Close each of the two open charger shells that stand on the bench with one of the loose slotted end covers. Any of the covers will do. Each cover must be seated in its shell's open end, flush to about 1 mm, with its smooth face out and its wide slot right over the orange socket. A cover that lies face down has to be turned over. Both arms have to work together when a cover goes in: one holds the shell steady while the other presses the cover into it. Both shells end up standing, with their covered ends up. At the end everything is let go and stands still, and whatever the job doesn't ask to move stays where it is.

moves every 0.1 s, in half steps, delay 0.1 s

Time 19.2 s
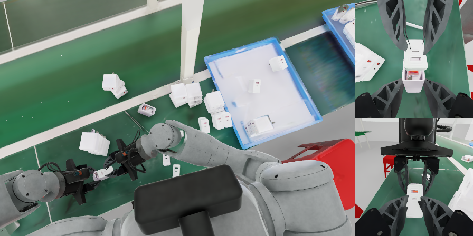C572 R438688257417540460457500590023e566667258 L430696254536592517543500409028e398561217

R489502501e487500502
hold
hold
hold
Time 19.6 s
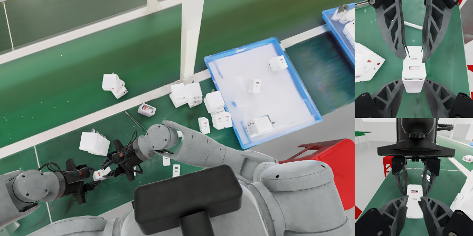C572 R437688257417540460457500590023e564668258 L430696254536592517543500409028e398561217

hold
R498502499e497500501
R498506499e496500501
R496508499e496500501
R498504499e496500501
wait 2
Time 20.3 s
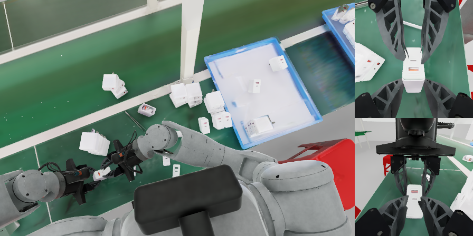C572 R436689257417540460456500590023e564668258 L430696254536592517543500409028e398561217

hold
hold
R500502500499500497514
R500502500499500497507
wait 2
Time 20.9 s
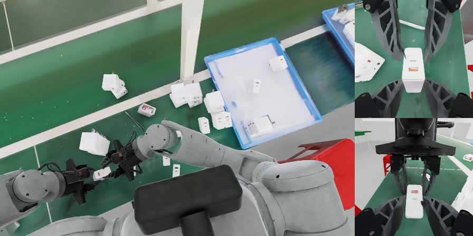C572 R436689257418540460456500590030e563668258 L430696254536592517543500409028e398561217

hold
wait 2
R504492501
R506486502
R506488502
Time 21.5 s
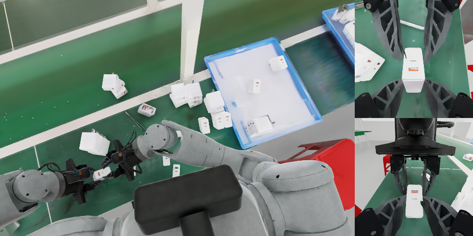C572 R437688257418540460456501590030e564668258 L430696254536592517543500409028e398561217

R503494503
R501498503
hold
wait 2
R503502503499500502480
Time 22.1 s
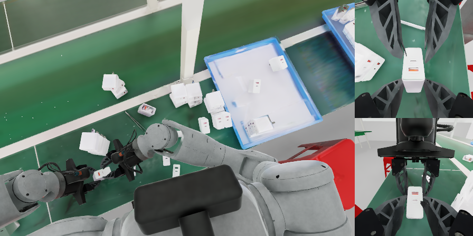C572 R437687257418540460456501590030e564667258 L430696254536592517543500409028e398561217

R505504504500500500480
R507508504500500500490
R502508501
R499512497
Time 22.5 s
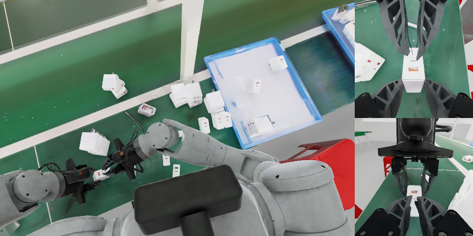C572 R437688258418540460456500590011e565667258 L430696254536592517543500409028e398561217

R497512497
R495510494
R495510494
R494512494
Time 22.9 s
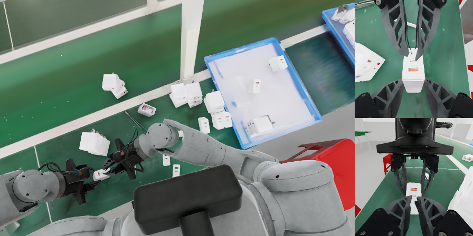C572 R437689258417540460456500590011e564667258 L430696254536592517543500409028e398561217

R495510494
R497508495
R497508495
R497508495
R497508495
R497508495
R497508495
R497508495
R497508495
R497508495
R497508495
R497508495
R497508495
R497508495
R501496496e503500499
R510478501e508498502
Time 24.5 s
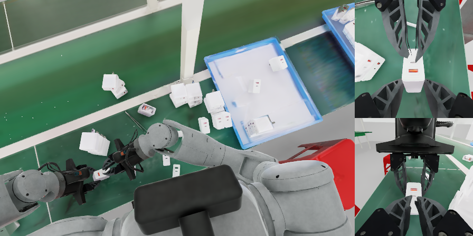C572 R437689258417540460456500590011e564667258 L430696254536592517543500410028e398561217

R514470502e511498504
R509482505e508498502
R503496503
hold
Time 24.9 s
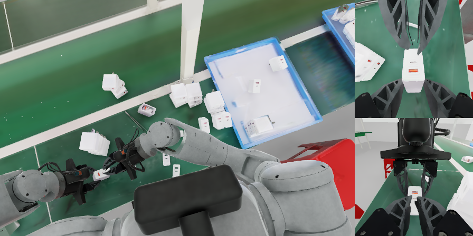C572 R439686258418540460456500590011e566667259 L430696254536592517543500410028e398561217

hold
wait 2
R500500500500500500525 L502502501500502500523
R500500500500500500525 L502502501500502500522
R500500500500500500514 L500502500500500500516
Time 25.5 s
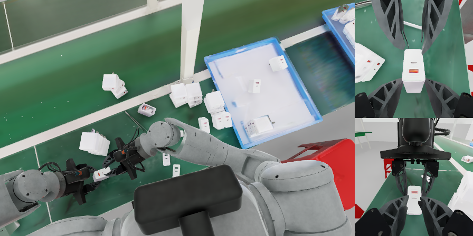C572 R439686258418540460456500590034e566667259 L430697255536592517542500409048e398562217

hold
hold
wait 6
R501498496504496499500e499498510
R509498490514486494500e499490537
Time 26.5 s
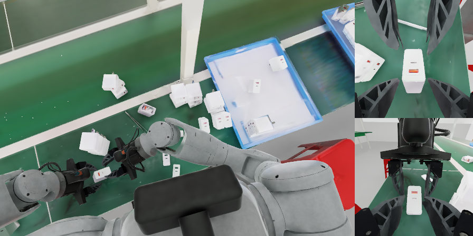C572 R439685259418540459456500590036e566666262 L430697255536592517542500409050e398562217

R523504486524472489500e499476571
R538510491534462486500e498462598
R553522506542458480500e499448609
R565530521544460474500e500436607
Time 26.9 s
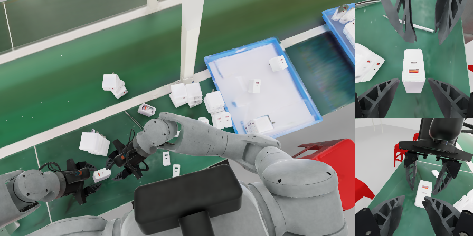C572 R447688256435558451434488574036e566660276 L430697255536592517542500409050e398562217

R569530534540468473500e501434595
R561526538533476477500e504440573
R541516530519486485500e503460543
R517508514508494494500e503482518
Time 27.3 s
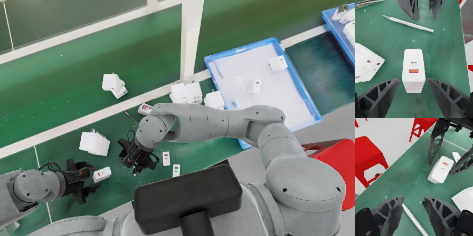C572 R458693263454577456420485558036e566650290 L430697255536592517542500409050e398562217

R504504501
hold
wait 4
R503500499504496499500e498494506
R513500492513482498500e491478522
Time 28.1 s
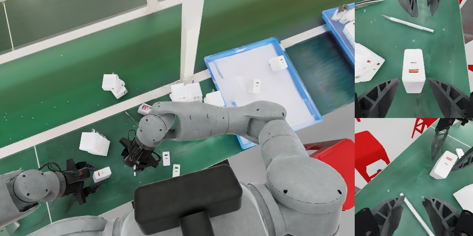C572 R459693263455578457419485557036e565646294 L430697255536592517542500409050e398562217

R530502484525466493500e482454543
R550508488535456488500e476432557
R570514503543448484500e474414563
R587522523545448478500e473404559
